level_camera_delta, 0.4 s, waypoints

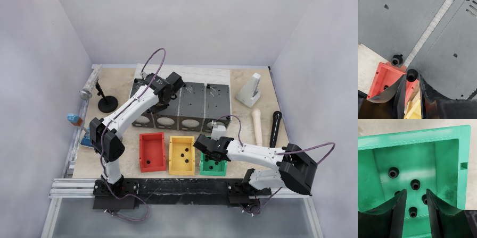R 179 921 299, 15 86 48, 99 -9 -13, 31. L -103 759 456, -34 84 43, 86 9 49, 16. Camera 970, 1 88 47, 100 -1 0

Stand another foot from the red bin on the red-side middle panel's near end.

R498510501500500500501 L501505501501500500495
